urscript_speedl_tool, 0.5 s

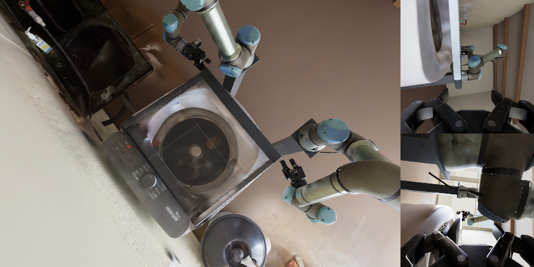R 51 1128 574, 75 -3 -66, 4 -100 8, 88. L 438 1139 75, -43 -4 90, 13 -99 1, 88. Camera 1806, 0 98 18, 100 0 0

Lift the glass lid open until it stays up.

speedl(in_tool([0.001, 0.003, 0.001, 0.00, 0.00, 0.00]), a=5) # right
rq_move(0) # right
speedl(in_tool([-0.004, 0.001, -0.017, 0.00, 0.00, 0.00]), a=5) # left
rq_move(0) # left
